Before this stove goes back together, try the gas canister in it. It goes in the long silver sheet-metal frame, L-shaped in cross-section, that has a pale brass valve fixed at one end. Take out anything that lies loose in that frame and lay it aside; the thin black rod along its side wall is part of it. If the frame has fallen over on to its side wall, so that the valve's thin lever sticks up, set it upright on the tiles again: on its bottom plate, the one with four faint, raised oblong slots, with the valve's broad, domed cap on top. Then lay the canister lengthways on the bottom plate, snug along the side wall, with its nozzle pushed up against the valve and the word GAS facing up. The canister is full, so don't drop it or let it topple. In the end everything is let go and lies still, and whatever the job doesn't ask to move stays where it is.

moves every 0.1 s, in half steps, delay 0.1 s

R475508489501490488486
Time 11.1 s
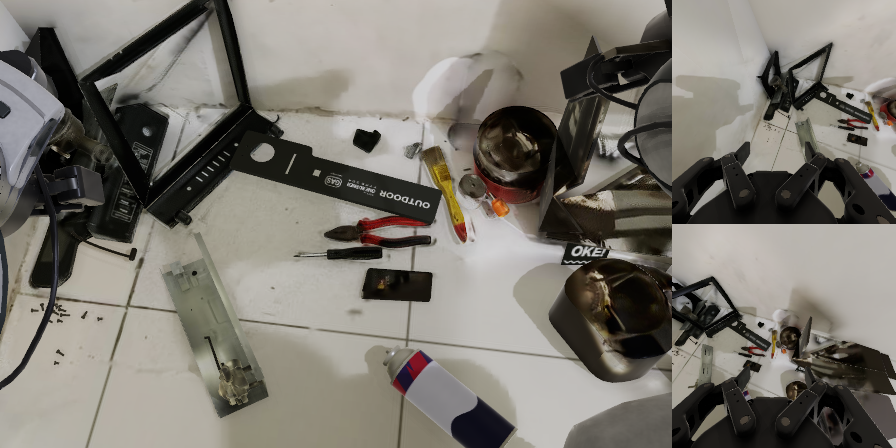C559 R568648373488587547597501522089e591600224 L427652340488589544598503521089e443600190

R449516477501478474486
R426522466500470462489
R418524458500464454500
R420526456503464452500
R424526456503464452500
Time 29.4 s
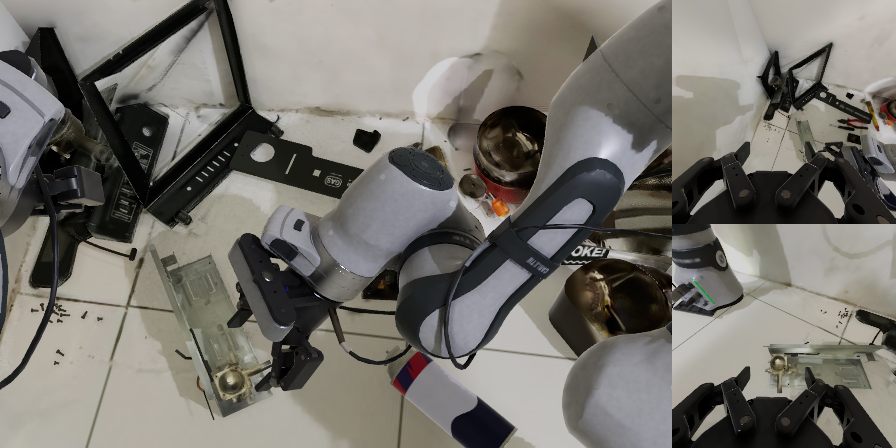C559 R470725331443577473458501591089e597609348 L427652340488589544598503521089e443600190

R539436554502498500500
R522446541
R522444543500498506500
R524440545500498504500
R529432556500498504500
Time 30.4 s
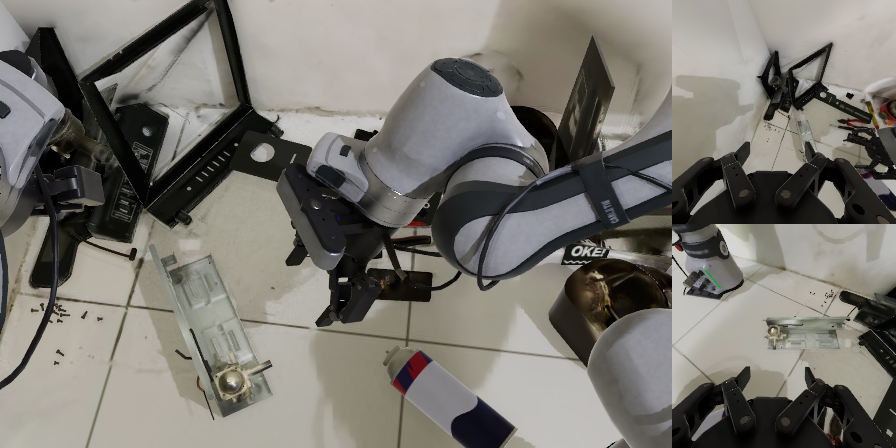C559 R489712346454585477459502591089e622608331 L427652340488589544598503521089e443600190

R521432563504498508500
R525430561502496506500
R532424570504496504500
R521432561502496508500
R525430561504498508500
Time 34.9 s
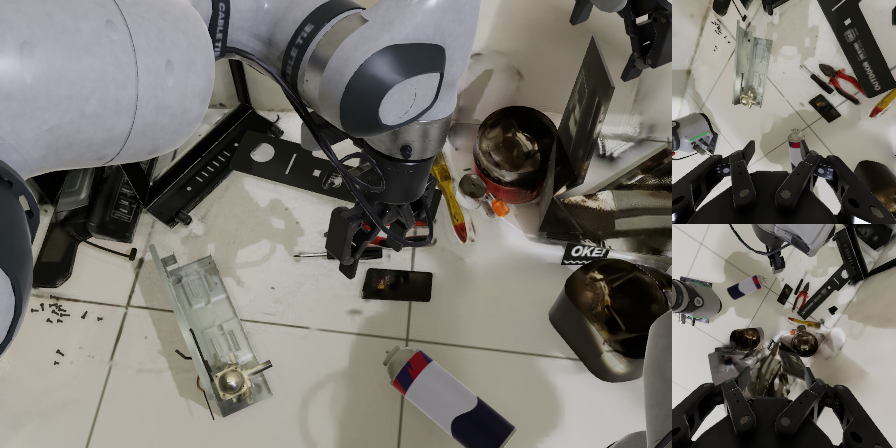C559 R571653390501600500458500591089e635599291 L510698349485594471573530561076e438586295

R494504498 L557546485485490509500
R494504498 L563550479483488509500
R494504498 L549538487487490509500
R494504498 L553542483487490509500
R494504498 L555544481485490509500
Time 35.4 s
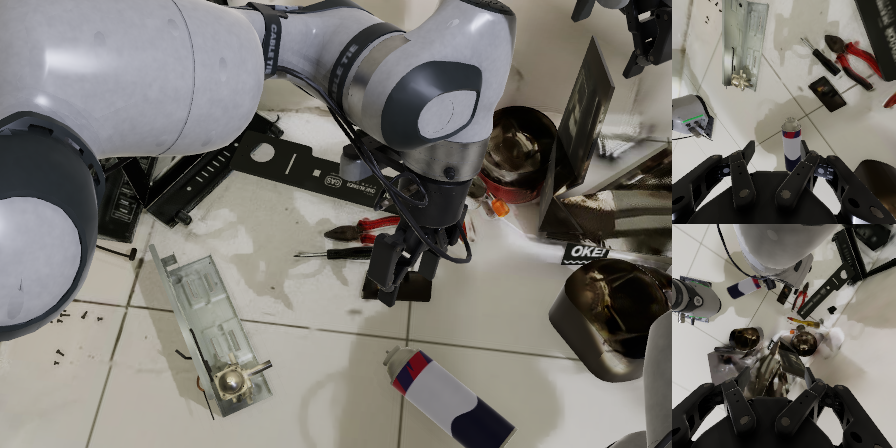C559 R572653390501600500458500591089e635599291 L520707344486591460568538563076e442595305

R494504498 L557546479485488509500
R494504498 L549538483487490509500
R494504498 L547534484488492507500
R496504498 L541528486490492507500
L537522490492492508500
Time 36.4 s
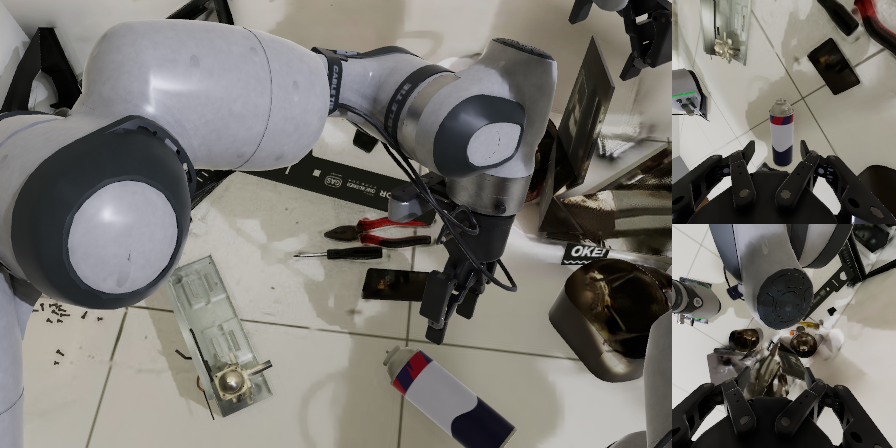C559 R571653390500600500457500591089e635599291 L534720337485585449560549564076e452610315

L518502491494496504500
L518502491494496504500
L514500493494496504500
L510496497496498504500
L508494498
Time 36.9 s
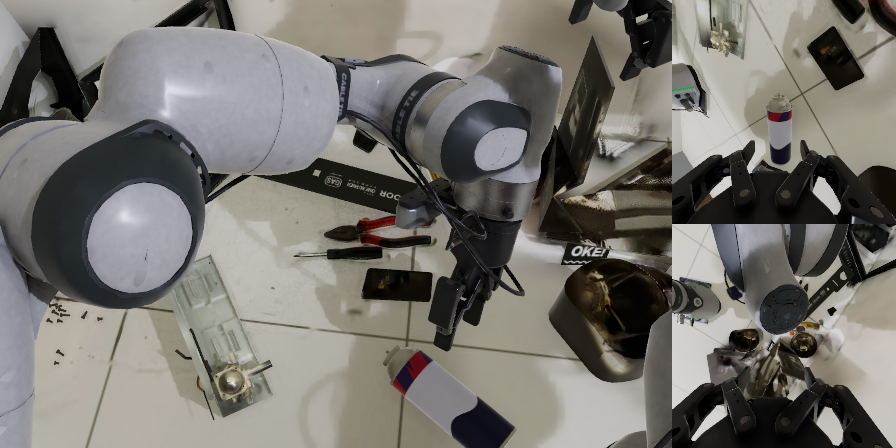C559 R571653390500600500458500591089e635599291 L536722336485584447559550563076e454612316

L506492500
L504490498
L504492498
L504492498
L502496500
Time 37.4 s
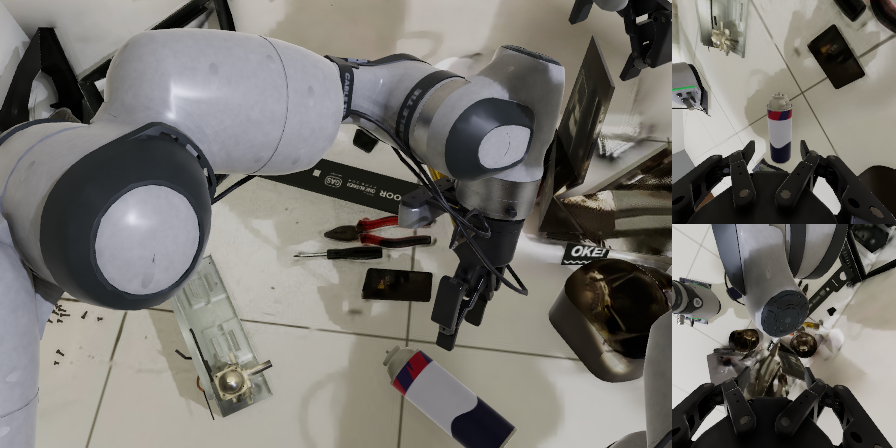C559 R571653390499600500458500591089e635599291 L537722336485583446558552563076e455613316

hold
hold
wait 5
L493524484
L486550469
L482566459
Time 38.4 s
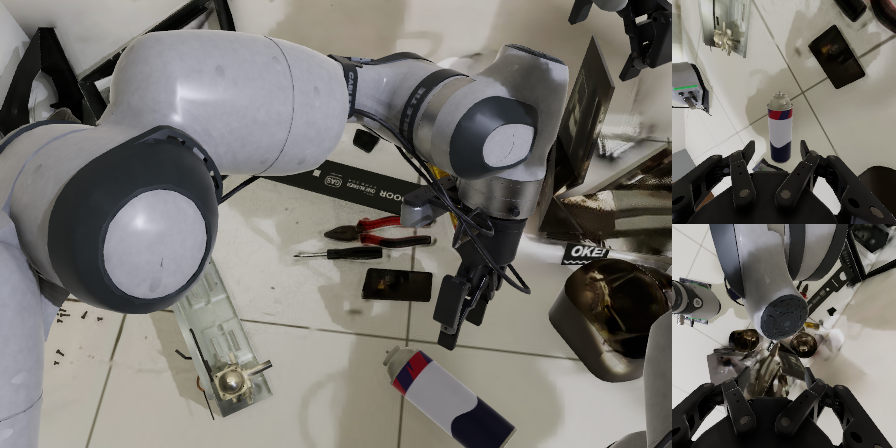C559 R571653390499600500458500591089e635599291 L537722335484582446557553563076e456613316

L484578455
L488574457
L490564463
L493546476
L495536482506500496500
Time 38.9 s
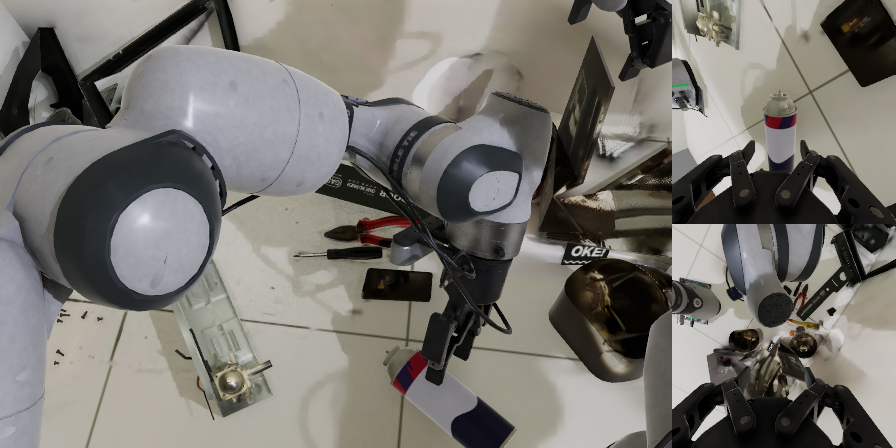C559 R571653390499600500458500591089e635599291 L534733328483581444557555562076e455615317

L497532486506500496500
L497530486506500496500
L497528488506500496500
L499528488506500496500
L499528488506500496500
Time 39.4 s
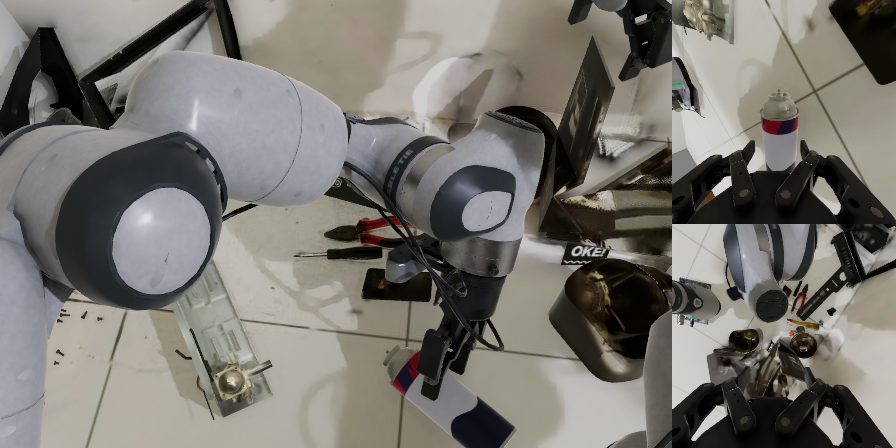C559 R571653390499600500458500591089e635599291 L533737325483581444557554562076e455615317

L499528488506500496500
L499526490506500498500
L500522494506500498500
L502518496506500496500
L504514498506500496500
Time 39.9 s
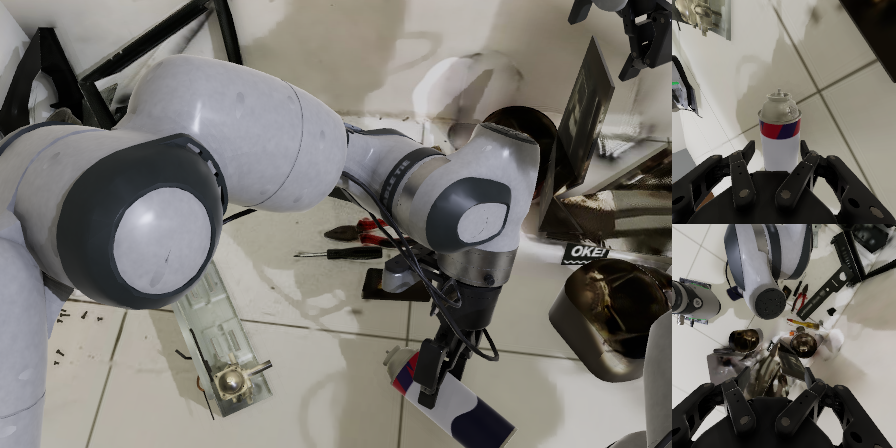C559 R571653390499600500458500591089e635599291 L532740323483581444557554562076e455615317

L504512500506500496500
L504512500506500496500
L504512500506500496500
L500510498
L496506500
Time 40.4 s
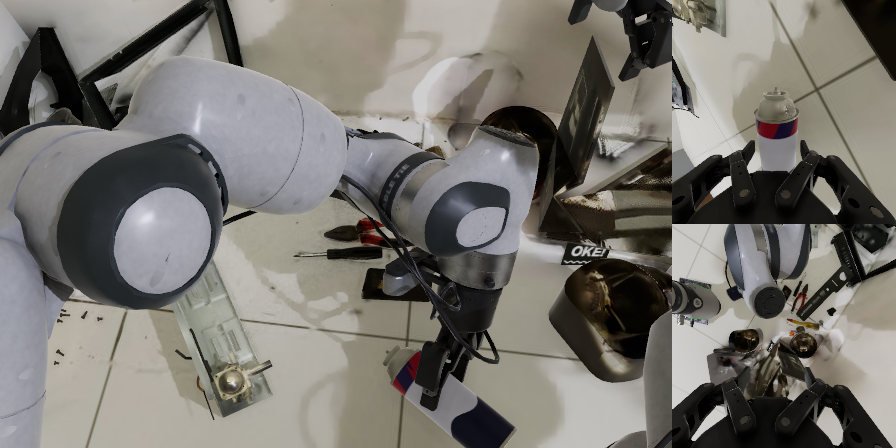C559 R571653390499600500458500591089e635599291 L533741323485582445557553563076e455615317

L494502502
L494498506
L494496506
L496494504
L496494502
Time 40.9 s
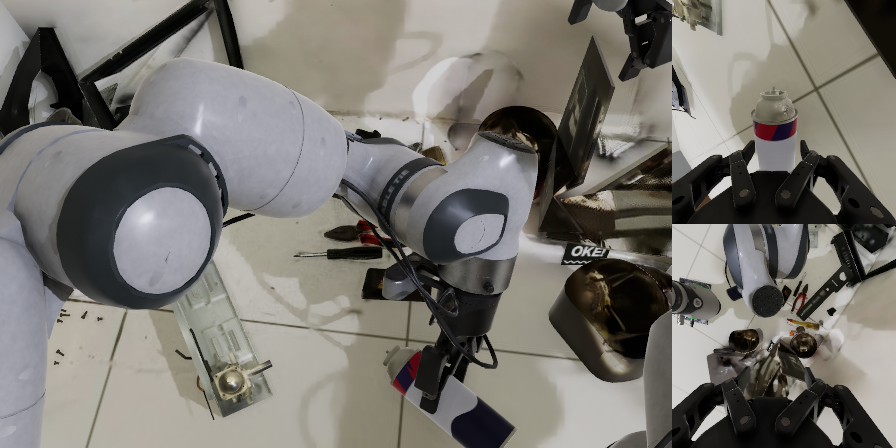C559 R571653390499600500458500591089e635599291 L533742323485583446557552563076e455615317

L498496500
hold
hold
hold
hold
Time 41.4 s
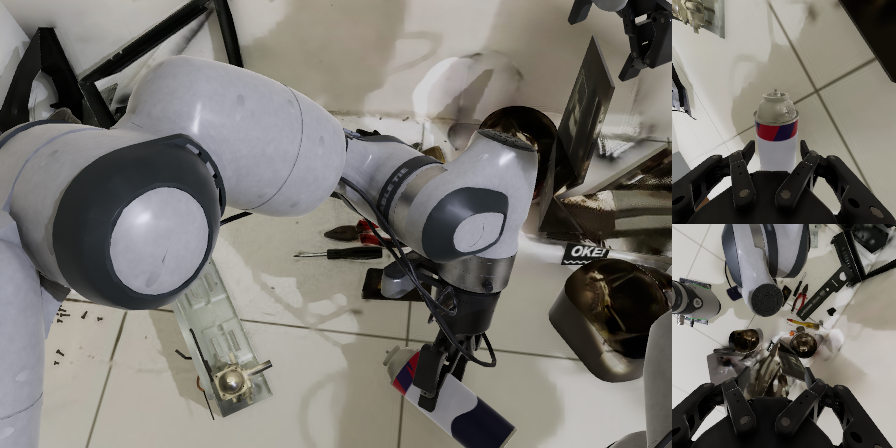C559 R571653390499600500458500591089e635599291 L532741323485583446557552564076e455614317

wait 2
L502500500500500500460
L502500500500500500460
L502500500500500500460
L502500500500500500460
L502500500498500500460
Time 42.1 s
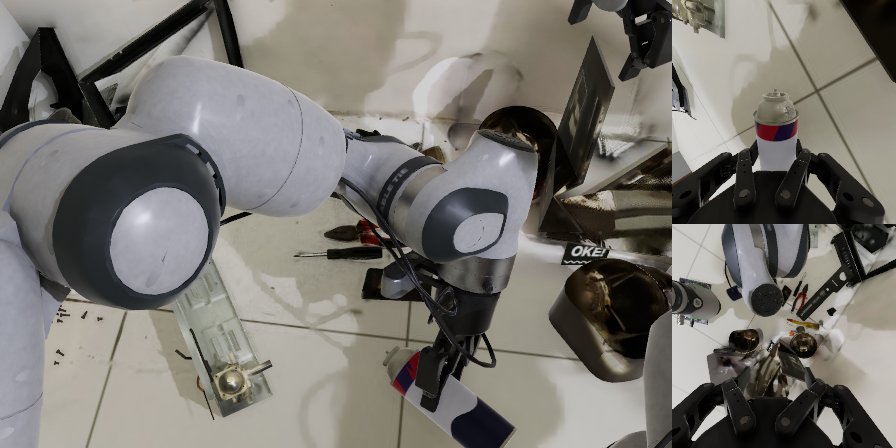C559 R571653390499600500458500591089e635599291 L532741323485583446557552564060e455614317

L502500500498500500460
L502500500498500500460
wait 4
L502496500509510490490
L502492502519518479490
L502490502528524469490
L496490500534530464490
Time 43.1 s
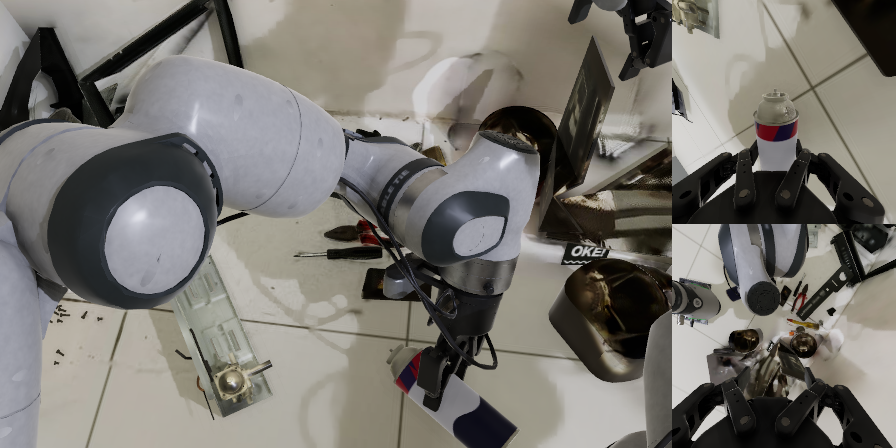C559 R571653390499600500458500591089e635599291 L534741324487586450562547563060e454613316

L486488499536532462490
L480488497536532460490
L476488497534532460490
L474486497532532460490
L476486499532532458490
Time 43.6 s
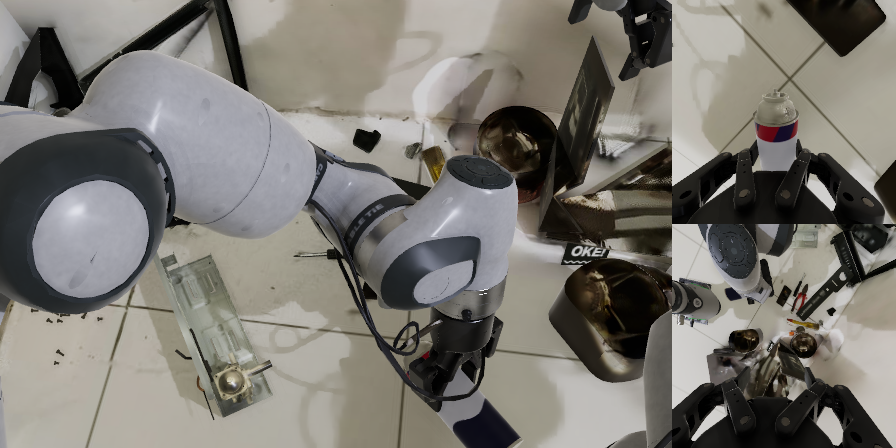C559 R571653390499600500458500591089e635599291 L536742324503595468580517558060e447604312

L480486499530532458490
L482486499528532455490
L486488499528532455490
L488488499526532455490
L490488499524530453490
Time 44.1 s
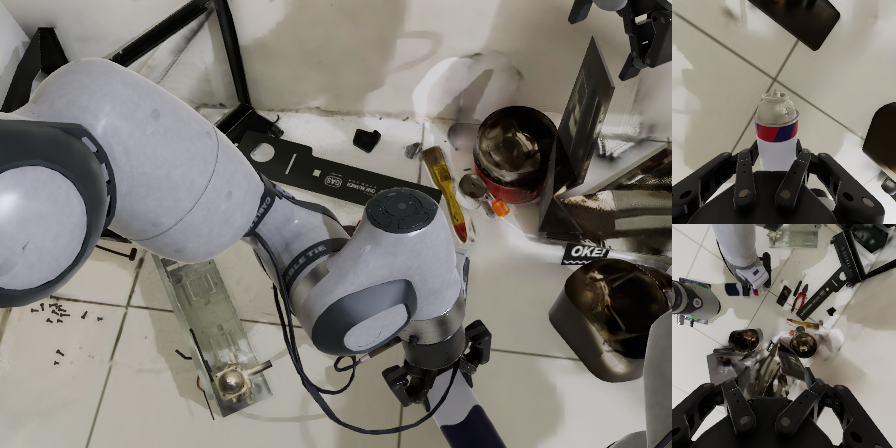C559 R571653390499600500458500591089e635599291 L535741324525595481589485543060e439600310

L494490498522530455490
L500494498518528455490
L506498496514526457490
L510502495510524458490
L510502495506516468490
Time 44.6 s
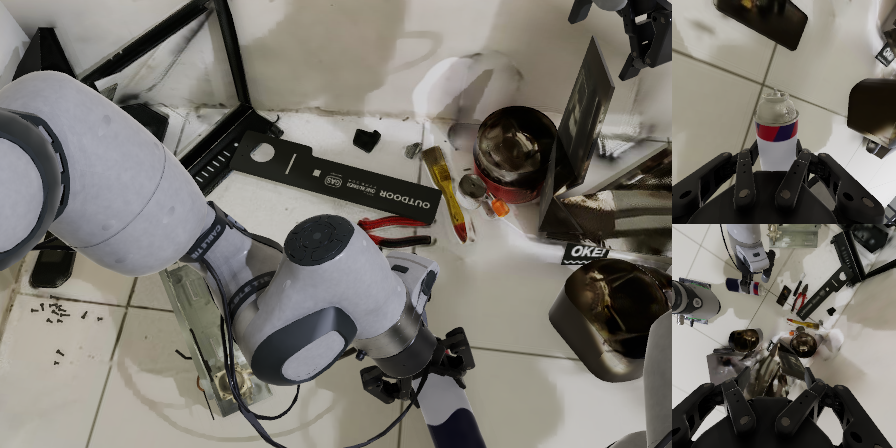C559 R571653390499600500458500591089e635599291 L533741325545588487588459524060e430603314

L508500494503510478490
L508498494503506486490
L506498492502504492490
L506498492502504494490
L504498494502504496490
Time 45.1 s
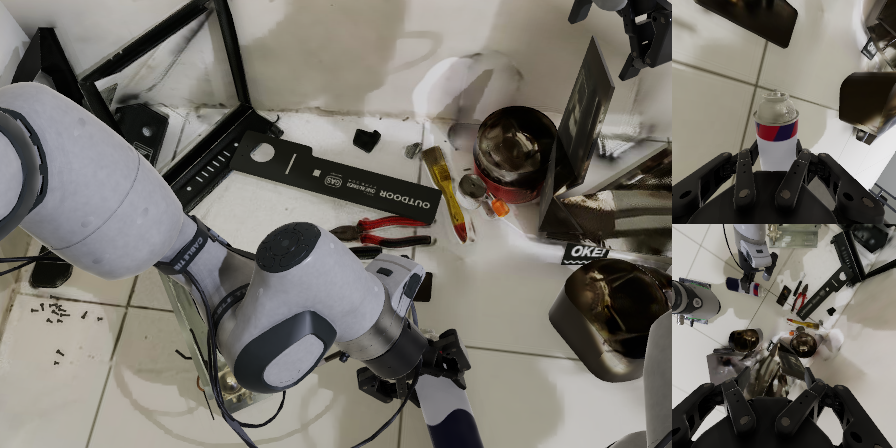C559 R571653390499600500458500591089e635599291 L534741325553584486584450520060e424609318

L504498494
L502498496
hold
hold
L500498504
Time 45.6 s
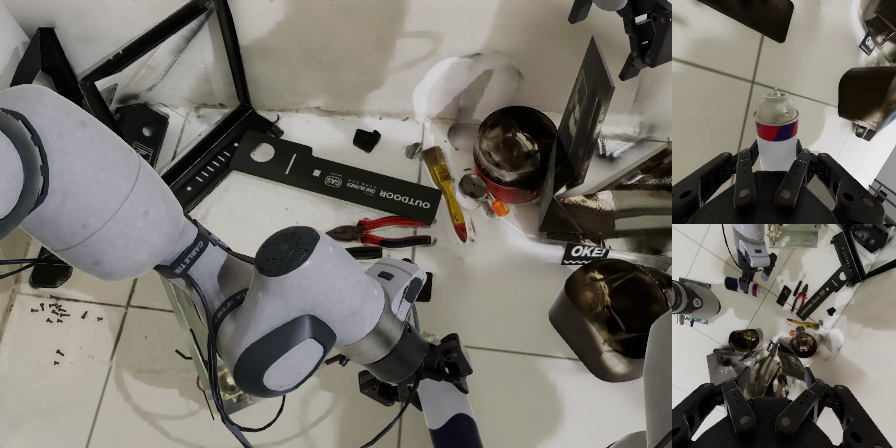C559 R571653390499600500458500591089e635599291 L534741323554583485584449518060e423609318

L500498506
L500498506
L500498506
L500500504
L500500504
L498500504
L498500504500498500514
L498500504500498500513
L498500502500500500513
L498502500500500502509
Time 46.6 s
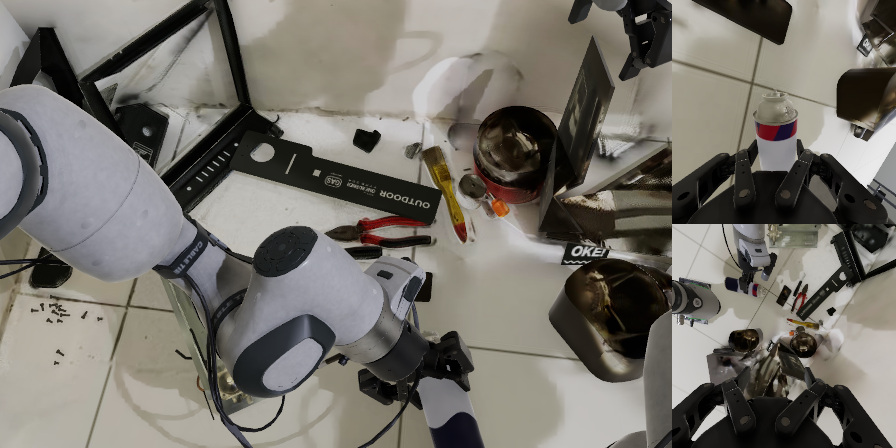C559 R571653390499600500458500591089e635599291 L535741324555583486583448518069e423609318

L496504498
L498504498
L498504498
L498504498
L498504498
L498504498
L498504498
L496502496495502518500
L494498494492502532500
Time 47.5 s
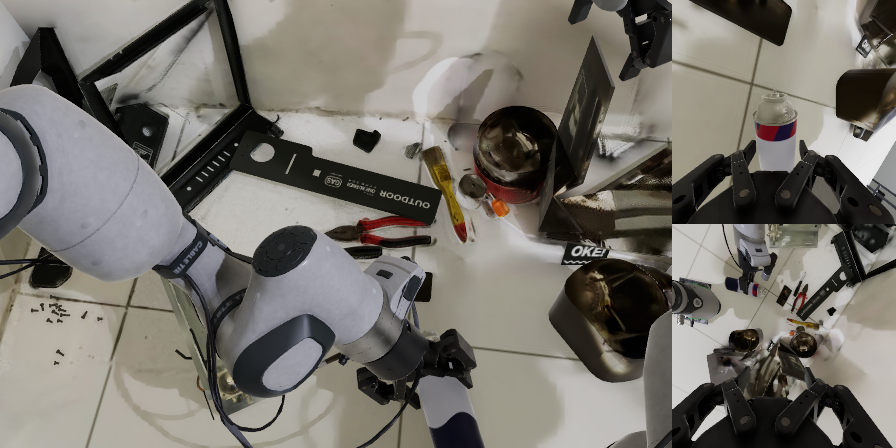C559 R571653390499600500458500591089e635599291 L534741324554583486584448518073e424609318

L498490496492500544500
L502480500491500550500
L502480502493500556500
L502480502493498556500
L502482504491496556500
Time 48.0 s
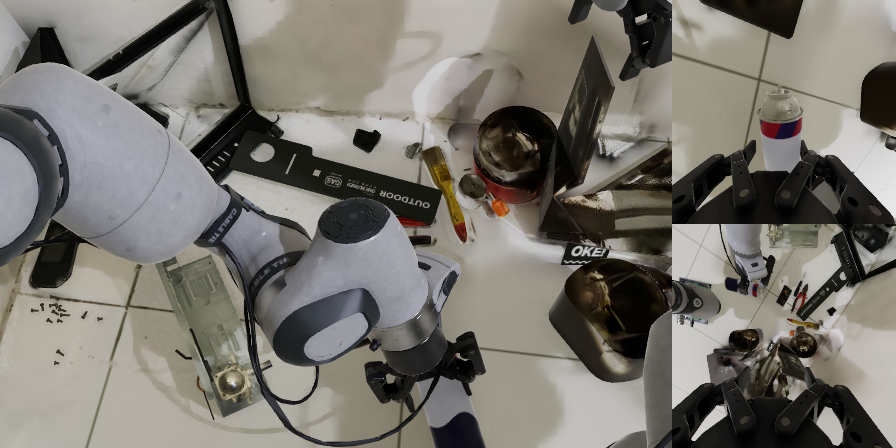C559 R571653390499600500458500591089e635599291 L533741323530593479595473518074e432603314

L504484504491496554500
L502492506489496552500
L504498504489496550500
L506504502488496545500
L508506498486496543500
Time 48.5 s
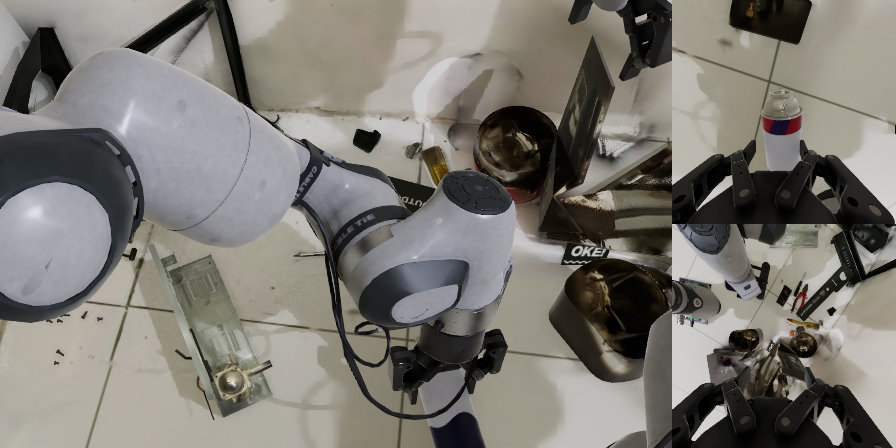C559 R571653390499600500458500591089e635599291 L532739323497597477598508519074e446600309

L510512495484494541500
L510518493482494539500
L509524490480494539500
L509528488480494537500
L509528486480494537500
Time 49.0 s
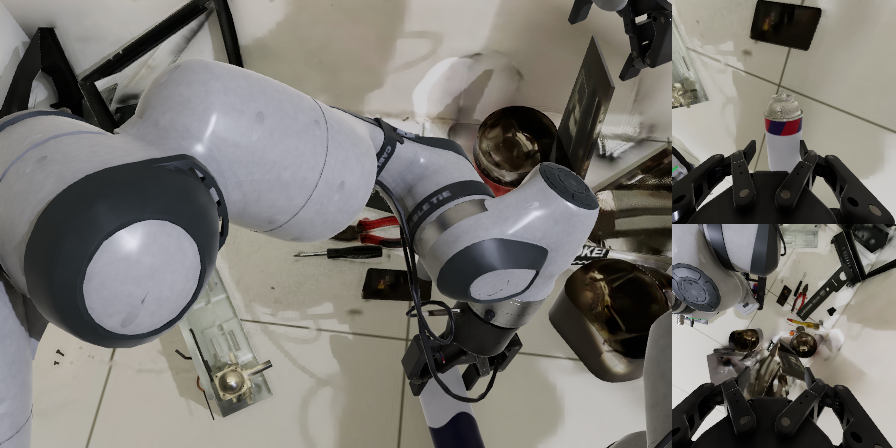C559 R571653390499600500458500591089e635599291 L531737325471592474592534519074e459606309

L509528484480494537500
L511526485483494525500
L511524485485494513500
L509520486486494505500
L503514488488496503500
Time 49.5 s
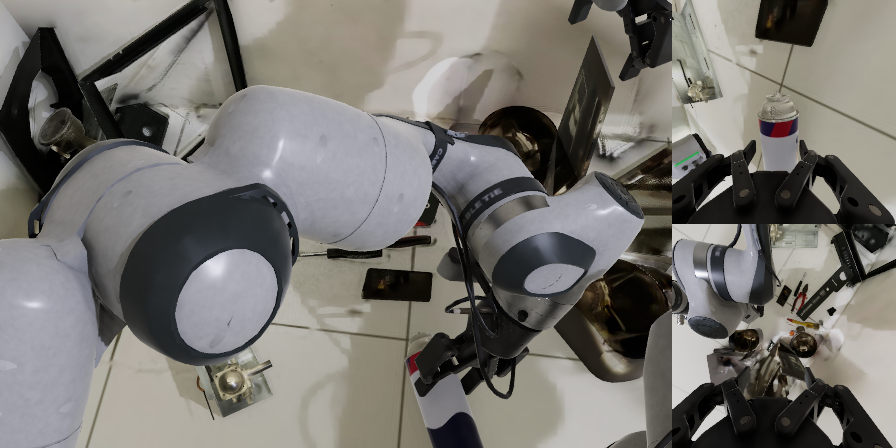C559 R571653390499600500458500591089e635599291 L532740324456585470584550519074e468615310

L501512488488496501500
L503510484488496501500
L503512484490498499500
L503510488492500500500
L502506494
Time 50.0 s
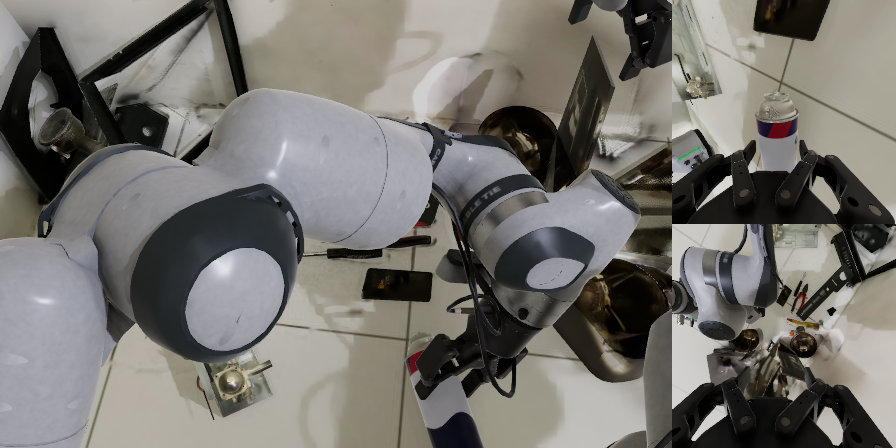C559 R571653390499600500458500591089e635599291 L532741323456583466583552519074e469618311

hold
hold
L500496502
L498496502
L498498502
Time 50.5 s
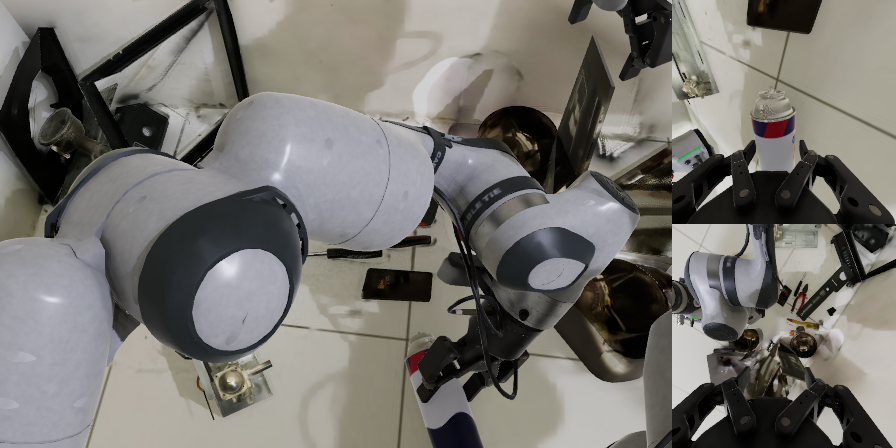C559 R571653390499600500458500591089e635599291 L533742323456582465583552517074e470619312

L496498500
L496498500
L496498500
L496498500
L498498500
L498498500500500500460
L498498500500500500460
L498498500500500500460
L500498500502500500460
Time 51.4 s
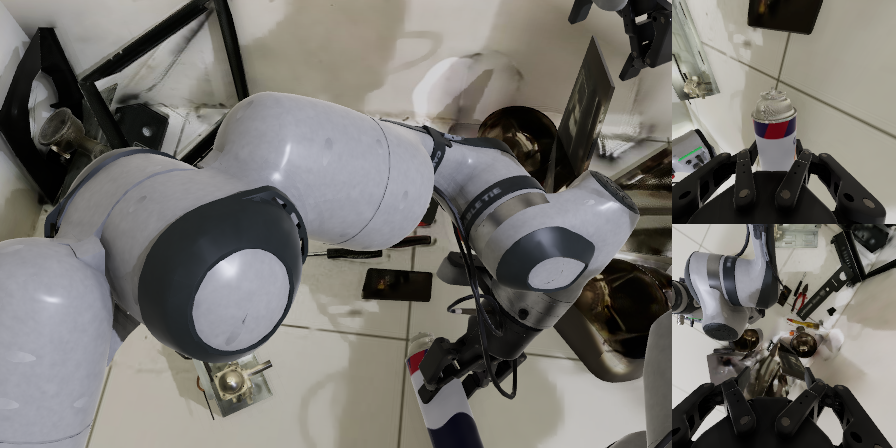C559 R571653390499600500458500591089e635599291 L532741323455582464583553517061e470619312

L500498500502500498460
L500498500502500498460
L500498500502500498460
hold
hold
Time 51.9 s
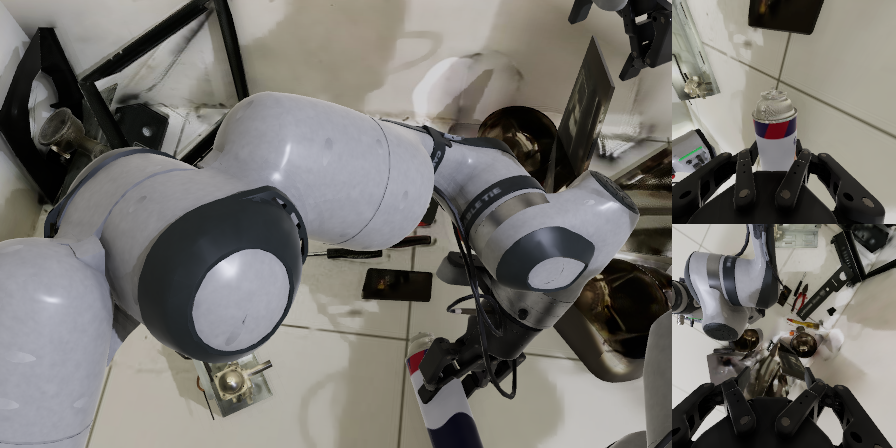C559 R571653390499600500458500591089e635599291 L532741323455582465583553517061e470619311

hold
hold
L502498500503500488490
L502494500503500478490
L500492500506500468490
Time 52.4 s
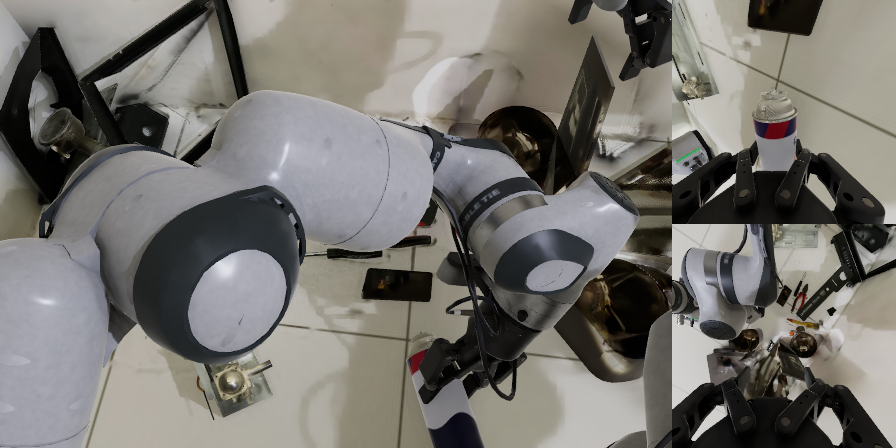C559 R571653390499600500458500591089e635599291 L533741323458584466585550518061e468617311

L496490498506500462490
L492488496506500460490
L490486491506500458490
L493486488506500456490
L495486486508502454490
